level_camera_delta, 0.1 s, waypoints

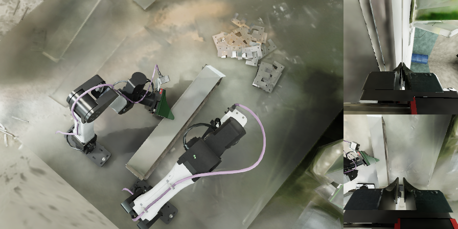R 123 1009 127, 29 87 39, 80 1 -61, 13. L -8 1271 261, 93 25 -27, 21 -96 -17, 2. Camera 1333, 0 98 21, 100 0 0

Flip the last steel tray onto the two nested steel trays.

R500500501500500501499 L500514500503499502513
